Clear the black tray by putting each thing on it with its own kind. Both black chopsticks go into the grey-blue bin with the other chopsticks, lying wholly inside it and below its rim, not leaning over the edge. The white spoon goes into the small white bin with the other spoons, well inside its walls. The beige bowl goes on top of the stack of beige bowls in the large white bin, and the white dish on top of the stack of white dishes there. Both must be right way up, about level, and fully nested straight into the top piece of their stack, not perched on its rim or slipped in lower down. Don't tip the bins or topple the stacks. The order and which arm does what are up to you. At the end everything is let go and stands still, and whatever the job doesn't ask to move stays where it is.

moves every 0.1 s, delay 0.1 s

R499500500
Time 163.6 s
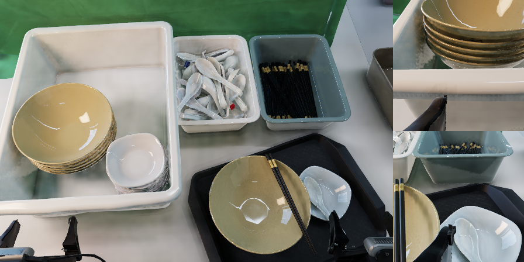C559 R582659298499530596600501501100 L429659296493525597600502506099

R497499500497499500500
R494497501493497501500
R491495503490495501500
R488492505487493501500
R484491507484492500500
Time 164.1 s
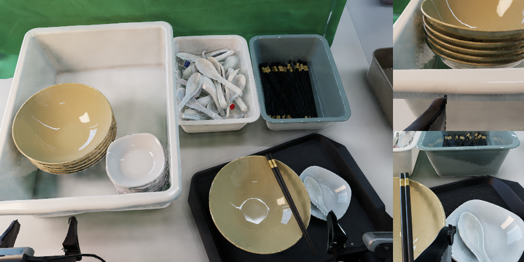C559 R580659298496537593600503504100 L429659296493525597600502506099

R482492509482491500500
R479493511481491499500
R476496513480491498500
R473498515479491497500
R471501517479492496500
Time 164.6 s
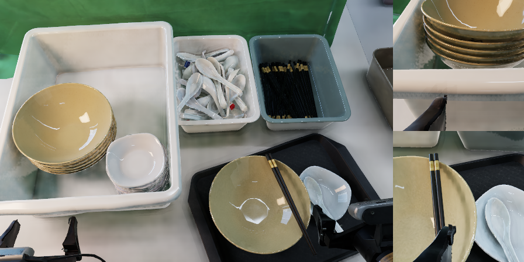C559 R571656302484561578599505516100 L429659296493525597600502506099

R471503517480492494500
R471506517482493493500
R471509515484493493500
R473510513486494493500
R477510511488495494500
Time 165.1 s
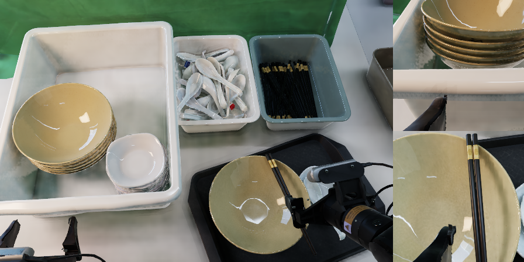C559 R559658309482581556597503525100 L429659296493525597600502506099

R482508508491496494500
R488506505494497496500
R494503502497499497500
R498500502
hold
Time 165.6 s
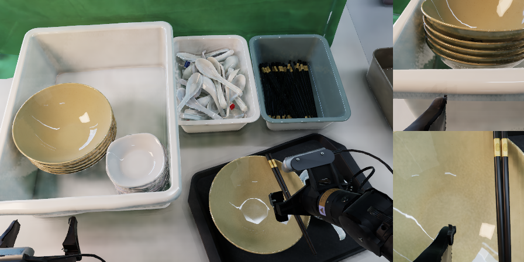C559 R553662311485587546596501529100 L429659296493525597600502506099

R499499502
hold
hold
hold
hold
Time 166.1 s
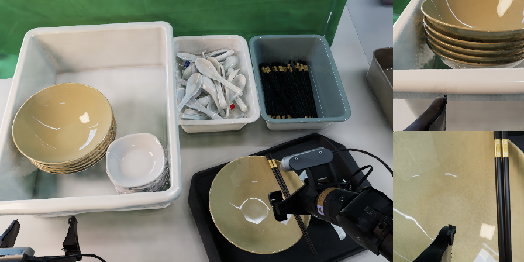C559 R553662311486588546596500529100 L429659296493525597600502506099

hold
hold
R500511499500500500460 L500490499
R499521499500500500460 L501480498
R499531499500500501460 L501467495
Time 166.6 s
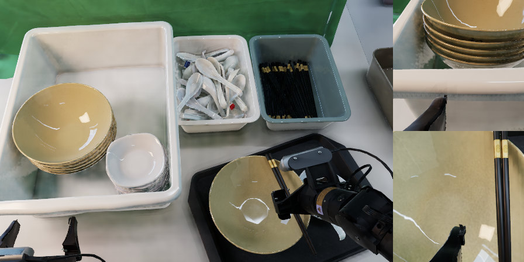C559 R553663311486588546596500529075 L429658296493525597600502506099

R499536499500500501475 L501459493499500500500
R499529500501500501488 L501459492
R499520500 L501462491
R499511500 L501469492
R499506500 L502476492497500499500
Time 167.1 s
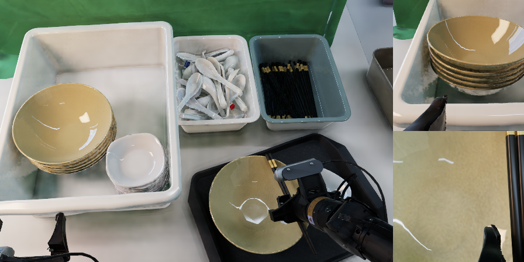C559 R553674311487588546596499528041 L429642293493524597600503507099

R499505499 L501486496
R499504498 L501494498
R500504498 L501498500
R500504498
R500504498 L501498501
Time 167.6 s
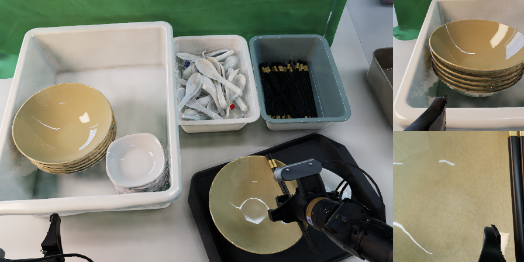C559 R552674312487587547596500528041 L429638291493526596600503507099

R500503498 L501497501
R500502499499500500460 L501498500
R500500500500500500460
R500500500500500500476
R500500500500501500491
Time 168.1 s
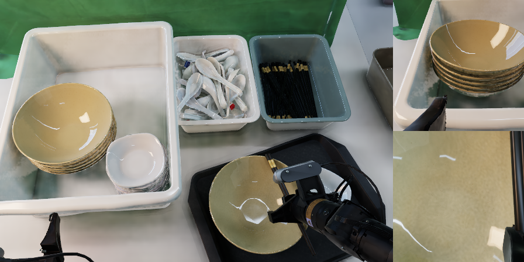C559 R552675311486588546596500528010 L429637291493527596600503507099

R500500500500500500491
R500500500500500500491
R500491500
R500483500
R500484500
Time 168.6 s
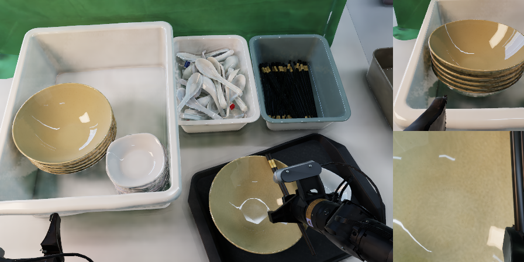C559 R553675311487588546596499528010 L429637291493527596600503507099

R500481502
R500481503
R500480504
R500481503
R501484503
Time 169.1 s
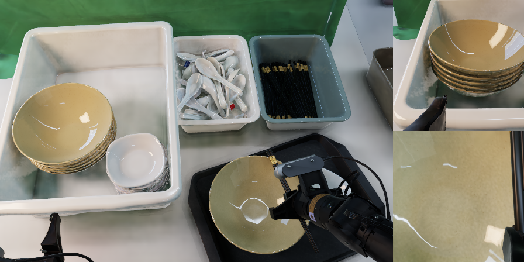C559 R552670311487588546596499529010 L429637291493527596600502507099

R502485503
R502486504
R501485504
R501485504
R501488503
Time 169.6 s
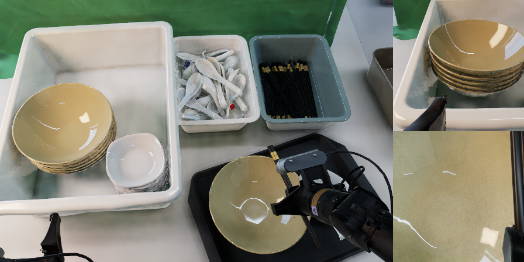C559 R552666312487588545596499529010 L429637291493527596600502507099

R501491502
R501492502
R501493502
R501492501
R500493501
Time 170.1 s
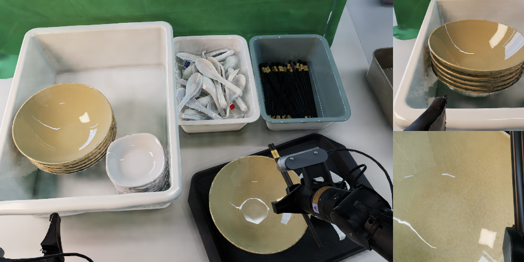C559 R553665313487588545596499529010 L429637291493527596600502507099

R500494501
R500497501
hold
hold
hold
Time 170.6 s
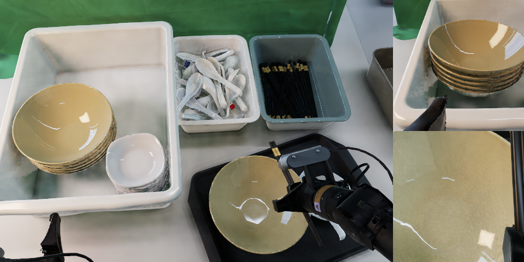C559 R553664313486588546596500529010 L429637291493527596600502507099

R502499510 L507502502498505502500
R505499521500502500491 L513504505495510505500
R507500532500502500491 L520505507493516508495
R507502538501503500491 L525506507492519510495
R507502542 L527506507492520512494
R507501544501502500491 L527507506493521513500
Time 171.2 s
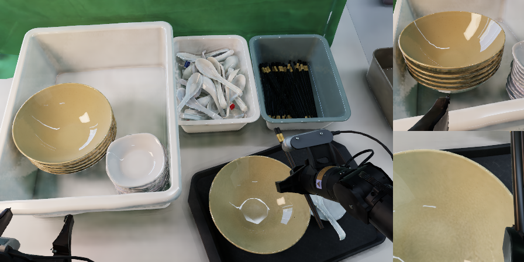C559 R556663323488588547597500525010 L436639293508535593599509488094

R507501544501502500491 L529507505494521513495
R507501544501503501491 L530507503494521512500
R507502543502503501491 L528506503495521514495
R508502543502503501491 L529505502496521513500
R508503543501503500491 L531506501497521513494
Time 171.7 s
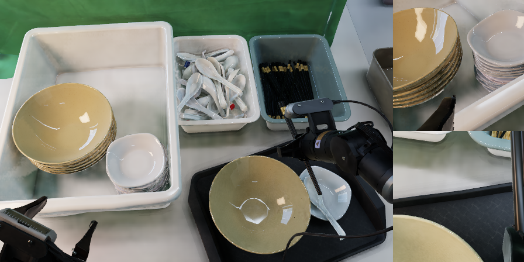C559 R559662340490587548598500521010 L448642295527548583588523458087

R508502544501503500491 L531506500497521513500
R508503543501503500491 L531505499498521514494
R509504542500503500491 L531504499500521514500
R509505540500503500491 L530505498500520514495
R509505540499503500491 L530506497500520514500
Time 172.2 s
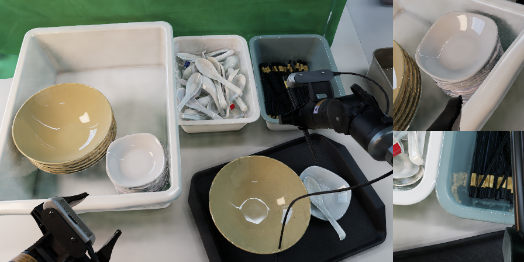C559 R563662359492586551599500516010 L462645295542559569565534432078

R509505540499504500491 L530507496501520514494
R509504540499504500491 L531508495502520515495
R509505539499504500491 L531508495503521515494
R510505539499504500491 L531507495503520514500
R510505540500504501491 L531508494503520514494
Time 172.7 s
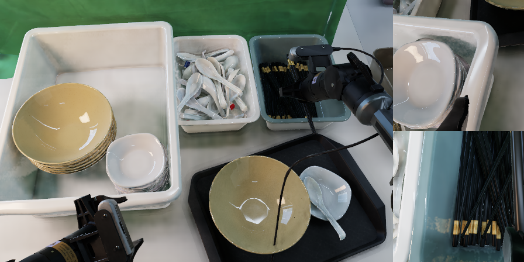C559 R566662379495585552599500511010 L476649293547569555531545416069

R510505540500504501491 L532508493504521514495
R509508539499504500491 L532509493505521514493
R509510538499503500491 L533510492506521515495
R507522532498503500491 L534511492506521514493
R506532526498503500491 L534512493506521514495
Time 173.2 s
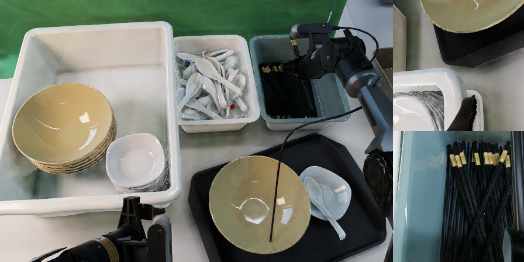C559 R570663396497585553600500506010 L491653289547577544496551414058

R503542516497502500491 L533514493507521514493
R501546509497501500491 L534514493507521514495
R501542506 L533514495508520513492
R501535505499501500491 L531513496507518512494
R501529504 L524511497506514509500
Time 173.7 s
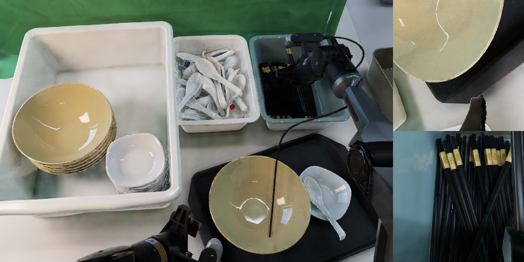C559 R570677400497587550600500506010 L503660287541583537465552422048

R501522502 L520510499505511507495
R501517502 L516509500505509506495
R501513501 L514507500504508505500
R501513501 L512505500504508504500
R501512500 L510504500503507503500
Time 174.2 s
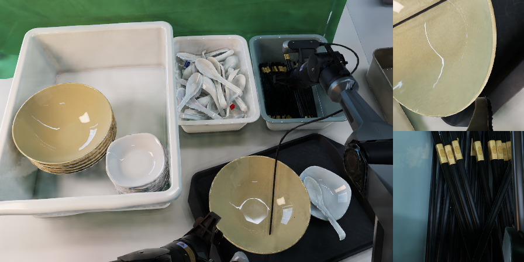C559 R570683400497587550600500506010 L511665286537586536449551431043

R501511500 L507503500502505502500
R501510500 L507502501502504502500
R501509500 L508502501503505502500
R501508500 L508503501503505502500
R501507500 L506503501502504502500
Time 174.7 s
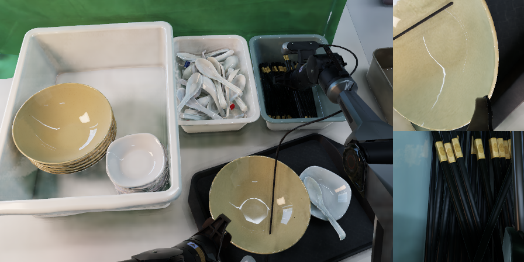C559 R570684400497587550600500506010 L513667287535586536444550435043

R501507500 L504501500502503501500
R501505499 L503499500
R501502500 L501499500
R500500500
hold
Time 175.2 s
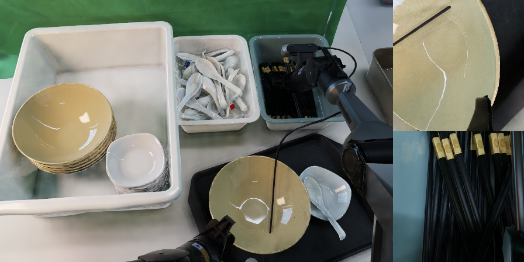C559 R571686400498587549600500505010 L514667287535586537441550437043

hold
R500499500500500500526 L504505504
R500498500500500500526 L506511507
R500490497500500500518 L509518511
R500482494 L509522514
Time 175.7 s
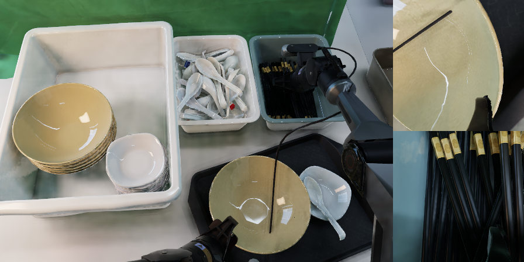C559 R571686400498587549600500505034 L516669287536586537440551438043

R500471490501500500500 L508522514
R500464486502500500500 L508520512
R500463481 L505515509
R500464477 L503510507
R500469473 L501505505
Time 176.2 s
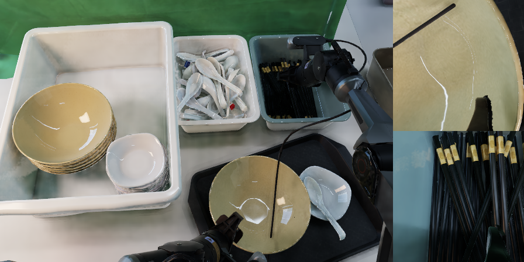C559 R571675397498585552600500504035 L519677292535586537440551439043

R499472469 L500503504
R499476466 L499502503
R500478465 L499502503
R499479466500500500505 L499502503
R498480468500499500505 L499502503
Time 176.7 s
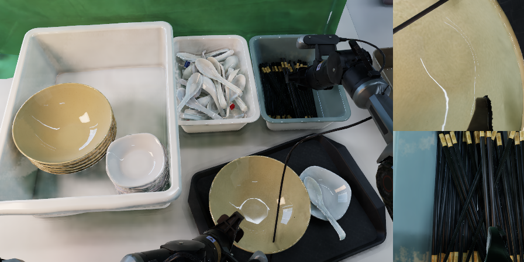C559 R573664384498586552600500504036 L520678292536586537440551439043

R498482474 L499501502
R497485479 L499501502
R496490487 L500500501500500500460
R496495493 L500500500500500500460
R495498496 L500500500500500500473
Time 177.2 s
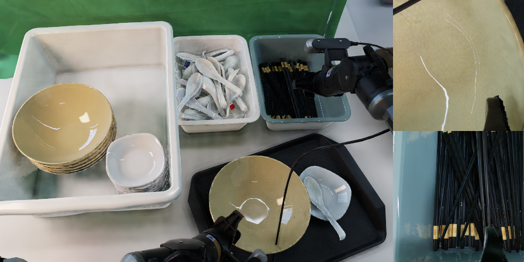C559 R573658376498585552600500503039 L520678293535586537441551438017

R495499496 L500500500500500500493
R495498497
R496498497
R496498498 L499493500
R498499498 L499485500
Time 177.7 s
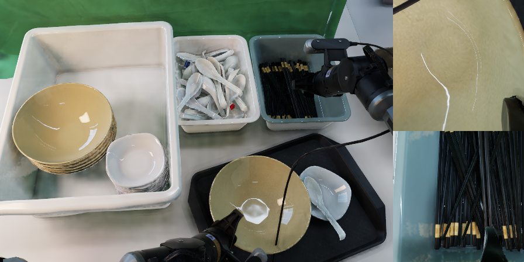C559 R573657376498585552600500504039 L520678293536586537441551438003

R499500498 L498474501
L497464502
L498456504
L500454505501500495498
L502459505502501494498
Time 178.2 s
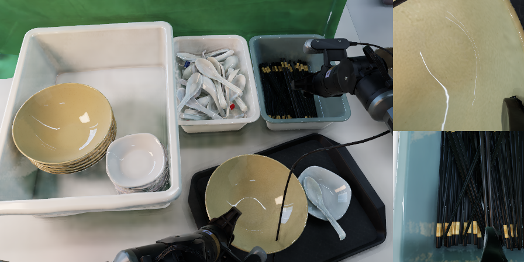C559 R572657375498585552600500504039 L517671293531588535438547437003

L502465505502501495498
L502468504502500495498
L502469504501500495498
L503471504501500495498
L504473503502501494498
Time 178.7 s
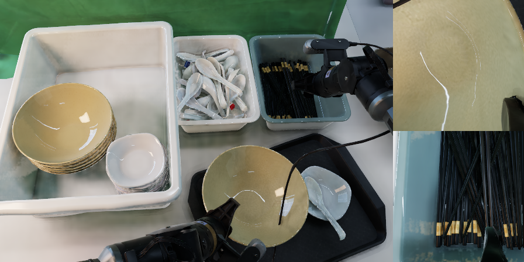C559 R572657375498585552600500504039 L516665294531588535438547437003

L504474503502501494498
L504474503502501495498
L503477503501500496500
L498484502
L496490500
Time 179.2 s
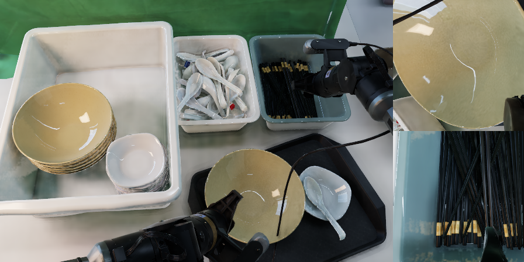C559 R572657375498585552600500504039 L517658295535586537440551439000

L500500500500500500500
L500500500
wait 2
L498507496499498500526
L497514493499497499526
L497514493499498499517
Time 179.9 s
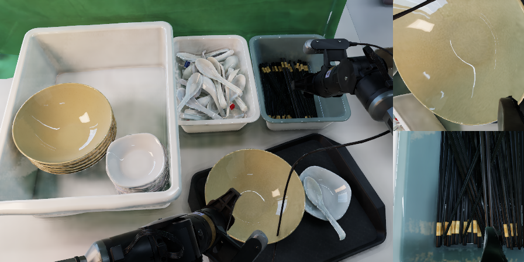C559 R572657375498585552600500504039 L516658295535586537441551437016

L498513492500498499515
L498511493500499499514
L498510493500499500507
L498509494
L499507494500499500500
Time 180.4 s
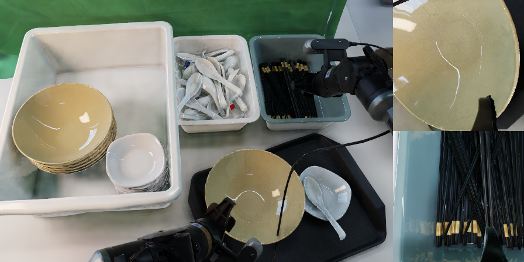C559 R572657375498585552600500504039 L515664293534586537443550435038

L499508494
L499508494
L499508494
L499506496
L500504497
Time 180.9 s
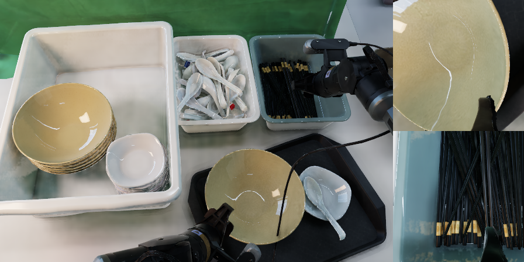C559 R572657375498585552600500504039 L514666292533586538444551434038

L500502498
L500502498
L500502498
L500502497
L500502498
hold
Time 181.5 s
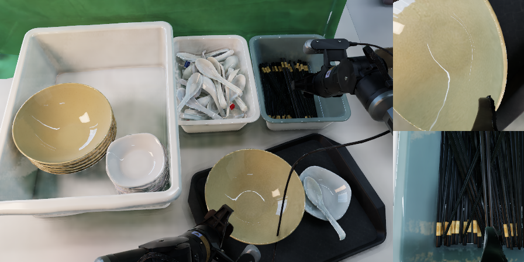C559 R572657375498585552600500504039 L514667291533586538444551435038

hold
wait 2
L504509504500499499500
L508517508
L510524512
L511527515
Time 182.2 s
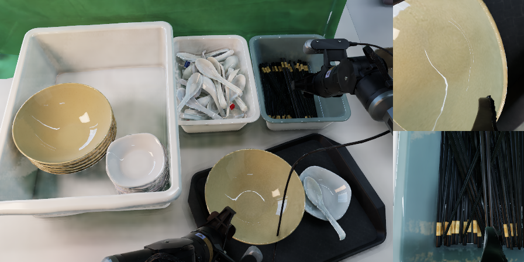C559 R572657375498585552600500504039 L516671292534586538444551435038

L508521513
L506515510
L502507507
L501502505
L500500504
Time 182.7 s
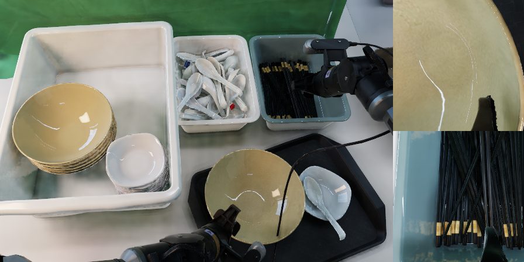C559 R572657375498585552600500504039 L519678295534586538444551435038

L499500504
L499500504
L499500504
L499500503
hold
L500500501501500500461
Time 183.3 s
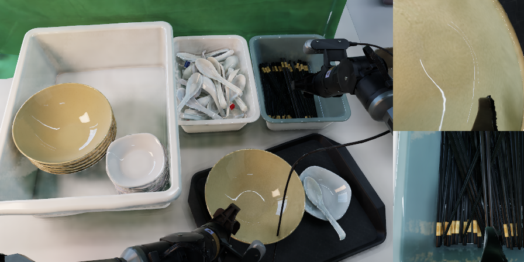C559 R572657375498585552600500504039 L519679296534586538444551434038

L500499500501500500461
L500499500500500500477
hold
hold
hold
